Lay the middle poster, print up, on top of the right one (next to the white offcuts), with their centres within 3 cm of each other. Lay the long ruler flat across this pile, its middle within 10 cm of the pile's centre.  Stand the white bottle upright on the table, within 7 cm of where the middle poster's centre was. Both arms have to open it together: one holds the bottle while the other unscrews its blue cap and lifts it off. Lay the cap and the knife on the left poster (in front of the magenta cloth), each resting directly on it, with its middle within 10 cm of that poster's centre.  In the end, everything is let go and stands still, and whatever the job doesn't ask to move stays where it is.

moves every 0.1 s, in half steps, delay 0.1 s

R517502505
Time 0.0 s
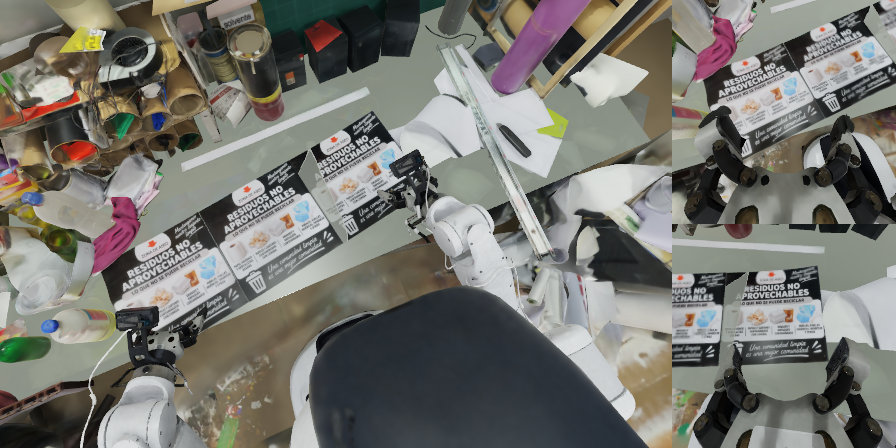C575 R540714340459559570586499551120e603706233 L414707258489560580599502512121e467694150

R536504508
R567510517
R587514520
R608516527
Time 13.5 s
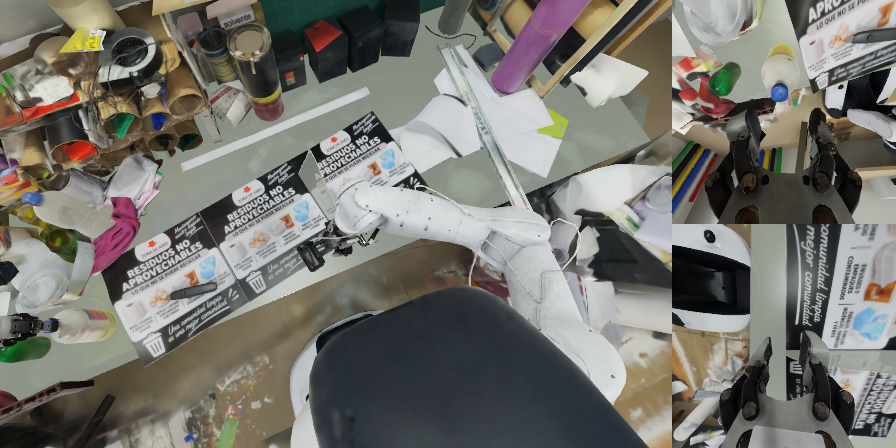C575 R498739298472594481446500584039e591678291 L350694247500600499599500514064e401616190

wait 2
R497516501
R495532502500502500500
R496542498
R500540496e494494504
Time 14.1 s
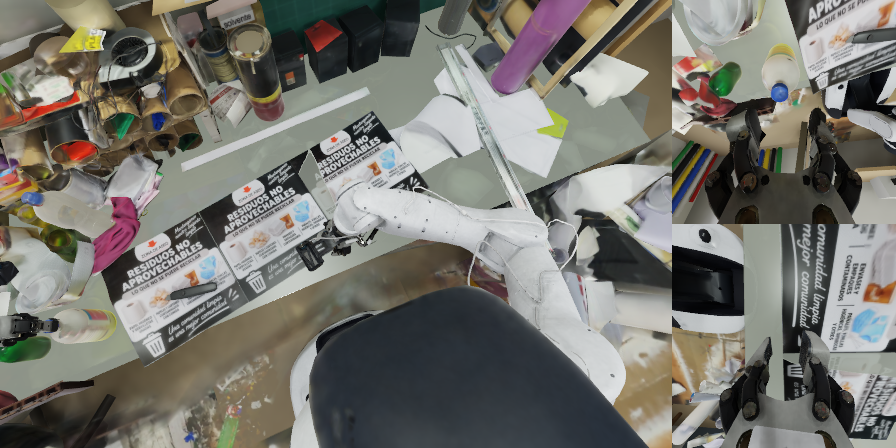C575 R497744299471594483446499584039e591678290 L350694247500600499599500514064e401616190

R500532496e499488508
R504524506
R502512505500502500461
R502504501500502500461
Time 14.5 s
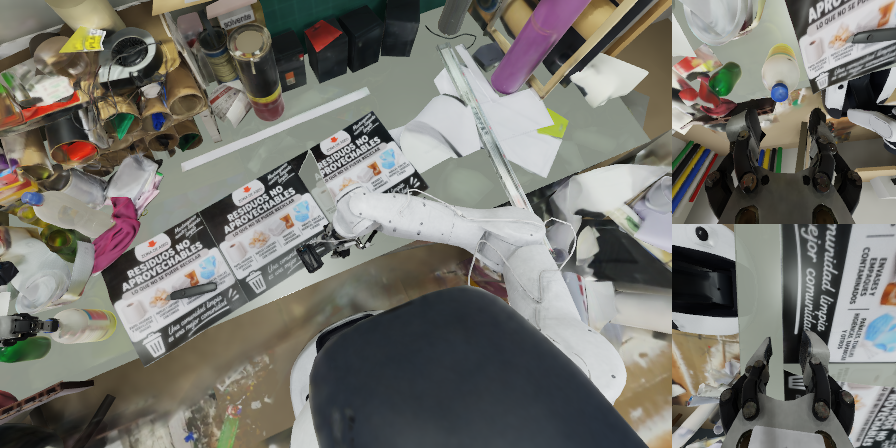C575 R496748299471594482446499584025e590678291 L350694247500600499599500514064e401616190

R501504498498500499476
R501504498498500499492
R503502499500500500493
R503502499500500500493
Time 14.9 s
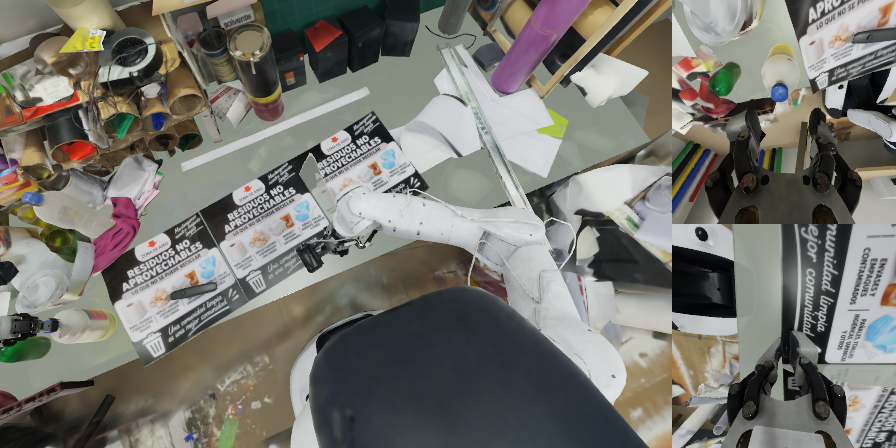C575 R496748299471594482446500584008e590678291 L350694247500600499599500514064e401616190

R501488498502500494493
R502474501506502490493
R499456502511500485493
R497446501511498483493e471448534
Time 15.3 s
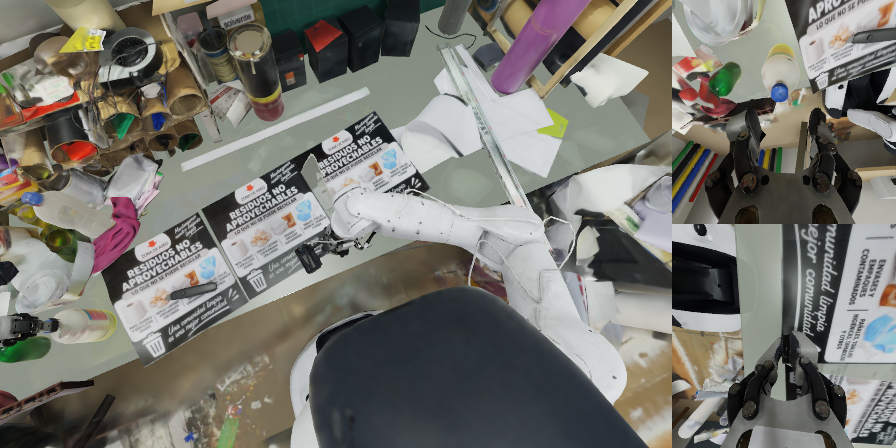C575 R498744299478597485448501585008e588675293 L350694247500600499599500514064e401616190

R493452501512496487493e476444533
R499464508511496489493
R500482504507498494493
R499492502e497486507
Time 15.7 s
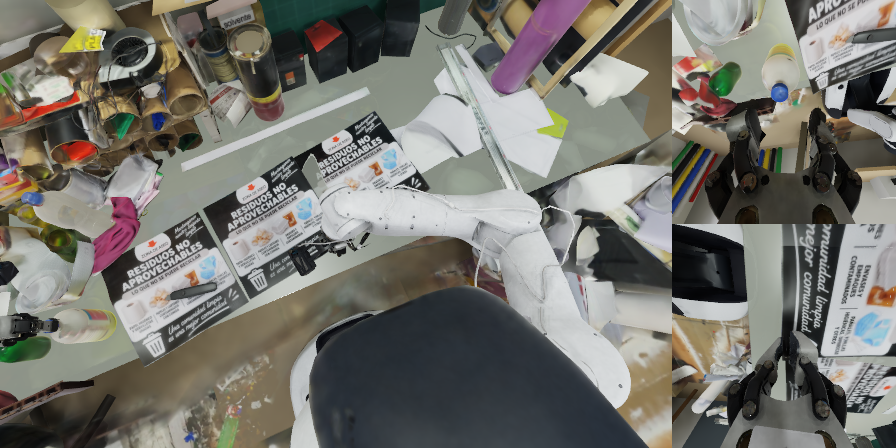C575 R497737299485598490447500585009e584668297 L350694247500600499599500514064e401616190

Re500490504
hold
hold
hold
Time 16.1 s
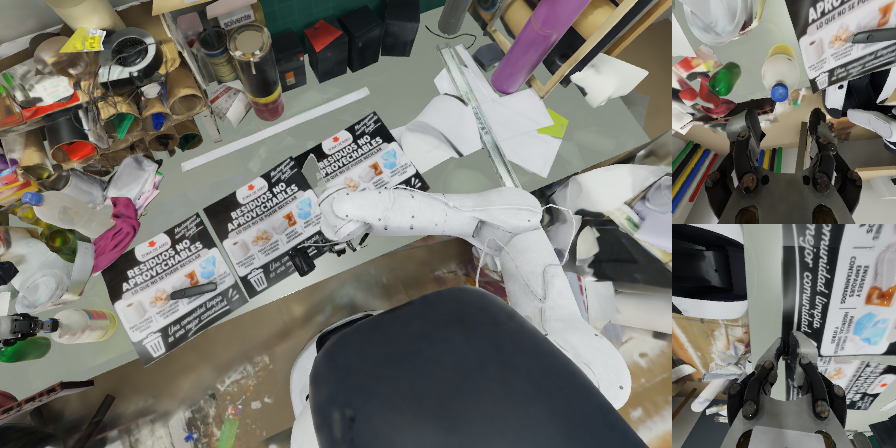C575 R497737299486599491446500584009e585667297 L350694247500600499599500514064e401616190

R516498513
R533498524
R561498542
R576496553e568460508
R591498563e576454505
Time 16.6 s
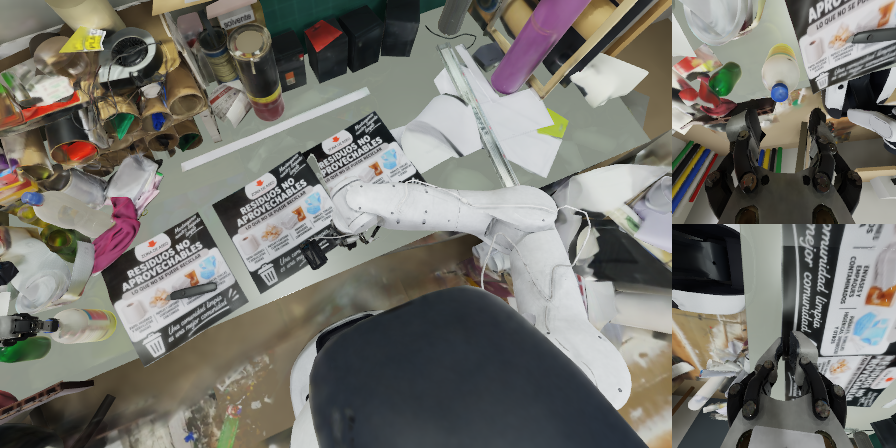C575 R508737306485598490446500584009e593664297 L350694247500600499599500514064e401616190

R598498566
R598500566
R597498564500500500492
R596496567
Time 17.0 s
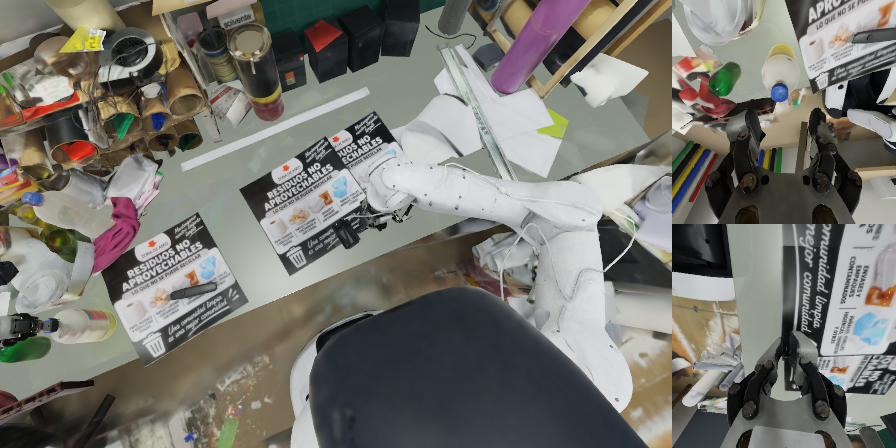C575 R528737318486598490444500583009e607657296 L350694247500600499599500514064e401616190

R597498570
R596498567
R596500565e521384513
R593508564499500502492e503396514
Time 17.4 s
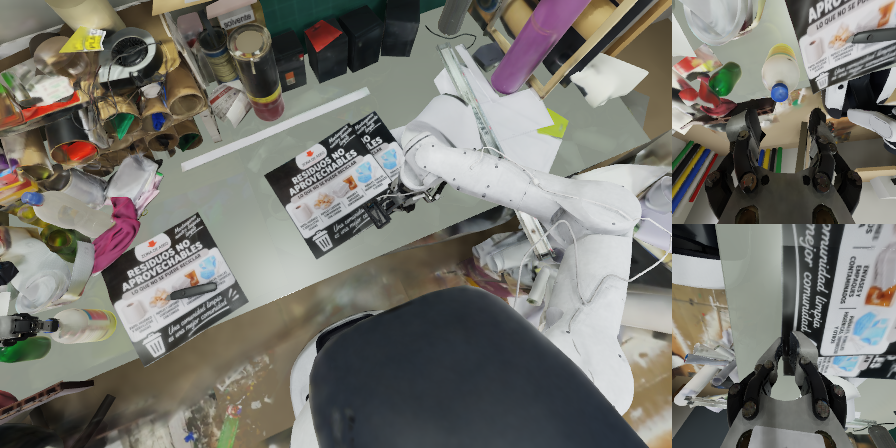C575 R545738330484598489445500583009e615649295 L350694247500600499599500514064e401616190

R582518559495500507492
R566532544491502511492
R551542534489502515492
R534540518491502511492
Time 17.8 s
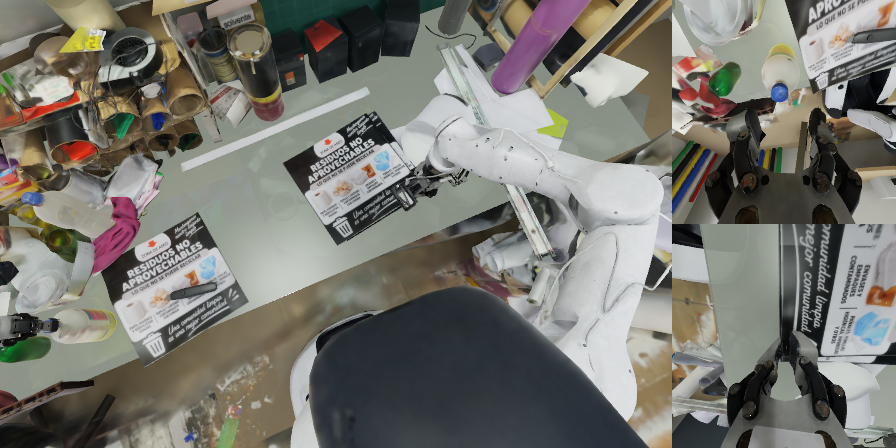C575 R557742339473595484444499583008e615640297 L350694247500600499599500514064e401616190

R523536507494502504493
R506520500e481494509
R504508500e485486509
R504500502
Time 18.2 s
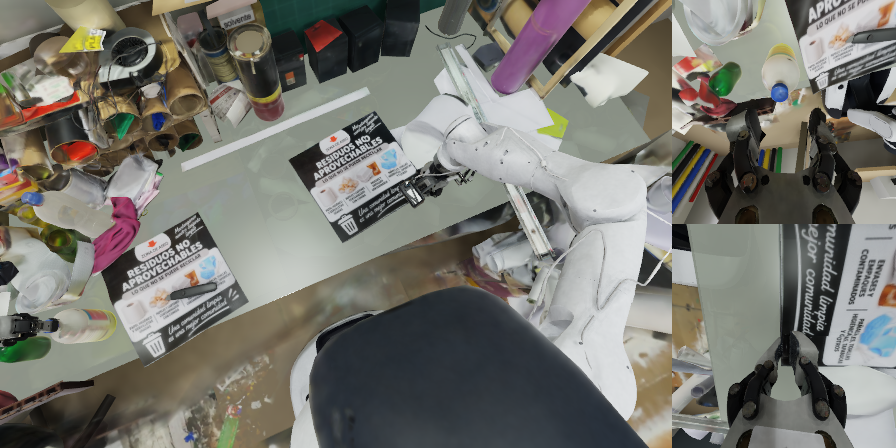C575 R560747340472594481445500583008e613642297 L350694247500600499599500514064e401616190

R500498504
hold
hold
hold
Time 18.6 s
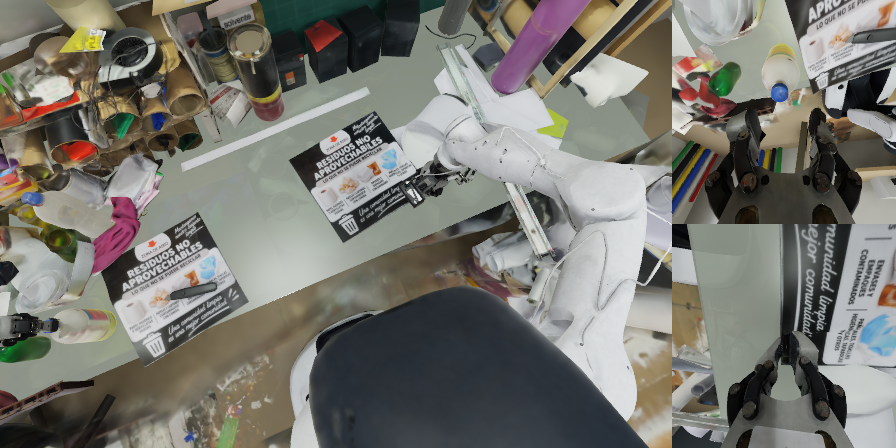C575 R560747340472594481445500583008e612641298 L350694247500600499599500514064e401616190

hold
hold
hold
hold
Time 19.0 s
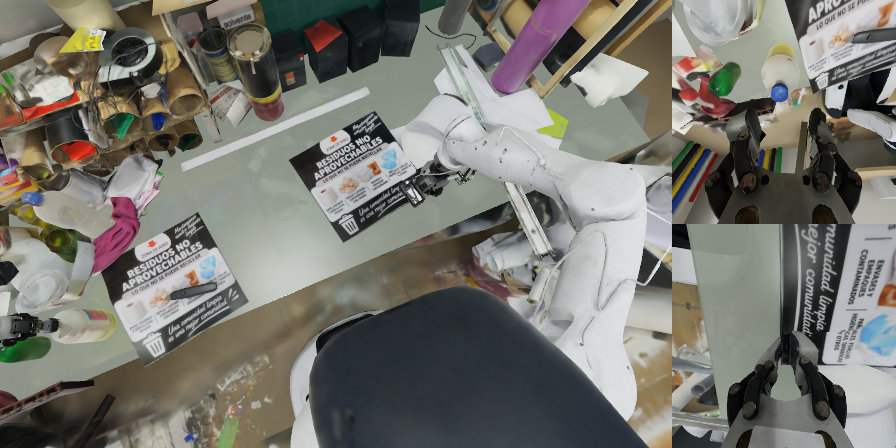C575 R560747340472594481445500583008e612641298 L350694247500600499599500514064e401616190

hold
hold
hold
R500500500500500500527
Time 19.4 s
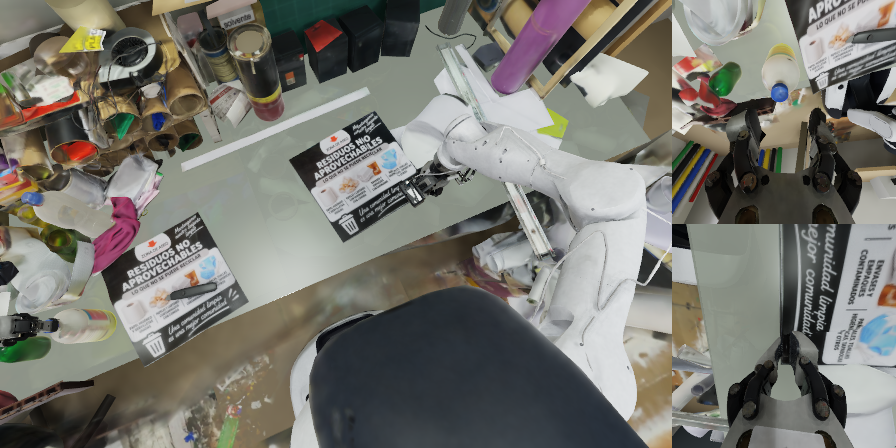C575 R560747340472594481445500583008e612641298 L350694247500600499599500514064e401616190

R500500500500500500527
R500500500500500500520
hold
hold
